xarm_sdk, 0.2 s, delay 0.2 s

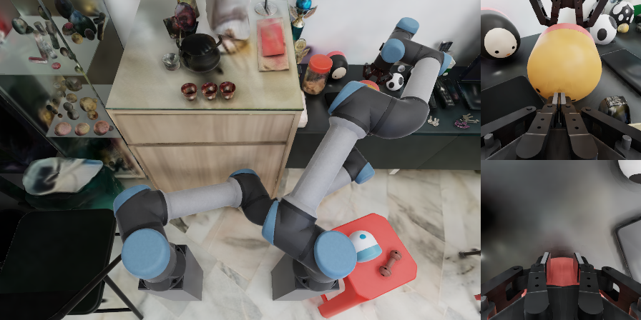R 791 -602 205, -4 9 -100, -53 -85 -5, 30. L 665 -523 193, 78 -37 -51, -46 -89 -5, 1. Camera -152 18 1104, 51 -2 -86, 0 -100 2
right.set_servo_cartesian([791.3, -602.0, 205.2, -176.9, 4.6, -31.8])
right.set_gripper_position(302)
left.set_servo_cartesian([665.1, -523.1, 192.9, -174.1, -59.2, -32.5])
left.set_gripper_position(12)

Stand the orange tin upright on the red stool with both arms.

right.set_servo_cartesian([789.0, -600.7, 217.4, -176.9, 4.2, -31.7])
left.set_servo_cartesian([667.8, -524.8, 201.5, -174.0, -59.2, -32.5])
left.set_gripper_position(1)
